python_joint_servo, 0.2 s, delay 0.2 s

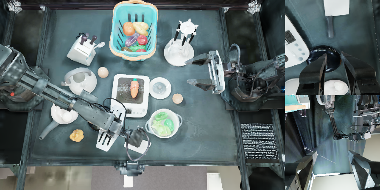R joints -2 -32 88 -2 -65 7, -5 -193 210, -2 99 13, -99 -4 10, 64. L joints -25 22 -1 -1 72 -4, -184 84 75, 2 5 -100, -93 37 0, 27. Camera -297 -27 865, 30 -1 -95, 0 -100 1
right.servo_j([-0.039, -0.556, 1.539, -0.037, -1.132, 0.126])
right.gripper.move(0.064)
left.servo_j([-0.432, 0.380, -0.013, -0.013, 1.250, -0.074])
left.gripper.move(0.027)

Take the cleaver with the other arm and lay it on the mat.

right.gripper.move(0.065)
left.servo_j([-0.429, 0.360, -0.020, -0.017, 1.246, -0.070])
left.gripper.move(0.028)
